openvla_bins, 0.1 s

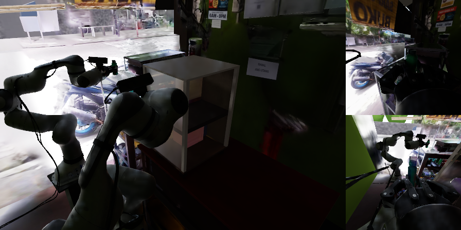R -194 -30 822, -63 1 78, 73 -34 59, 26. L -410 -336 1447, 27 -45 85, 96 13 -24, 37. Camera 677, 0 -89 -46

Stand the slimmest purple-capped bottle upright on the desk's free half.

144 139 116 131 135 135 0 128 128 128 128 128 128 0
